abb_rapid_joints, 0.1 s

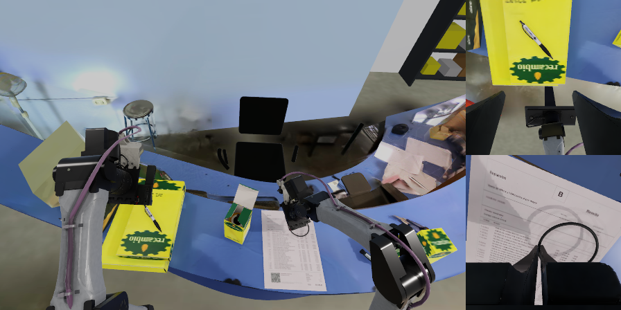R joints 27 107 73 -35 1 6, 343 -134 36, 31 15 -94, 35 -94 -3, 3. L joints 10 85 110 -88 5 9, 272 350 303, 47 0 -88, 0 -100 -1, 87. Camera -63 73 885, 66 2 -75, 4 -100 1
T_ROB_R: MoveAbsJ [26.9,106.9,72.8,-35.4,0.5,6.4], vmax, fine, tool0;
T_ROB_R: g_MoveTo 2.7;
T_ROB_L: MoveAbsJ [10.0,85.0,110.2,-87.5,4.6,9.2], vmax, fine, tool0;
T_ROB_L: g_MoveTo 87.0;

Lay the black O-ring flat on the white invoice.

T_ROB_R: MoveAbsJ [27.6,108.0,72.8,-34.4,2.4,5.9], vmax, fine, tool0;
T_ROB_R: g_MoveTo 0.0;
